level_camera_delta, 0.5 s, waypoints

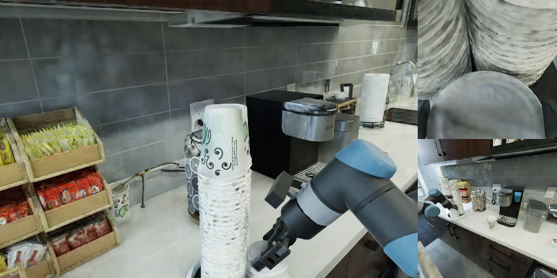R 96 412 468, -51 82 25, 44 0 90, 76. Camera 525, -1 32 95, 100 4 0

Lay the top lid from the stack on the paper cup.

R629438630500554500460
